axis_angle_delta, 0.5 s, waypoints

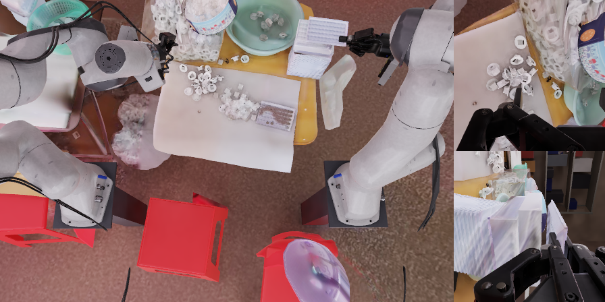R 432 -409 217, 21 97 -8, 2 8 100, 8. L 360 151 238, 50 -27 -82, 73 -39 57, 86. Camera -246 -28 1251, 28 0 -96, -1 -100 0

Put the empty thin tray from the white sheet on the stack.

right position: -0.3 0.1 -1.0; rotation: 0.58 0.32 -0.74 0.3; gripper: 0.4
left position: 0.0 0.0 0.0; rotation: 0.62 0.78 -0.09 0.1; gripper: 8.6
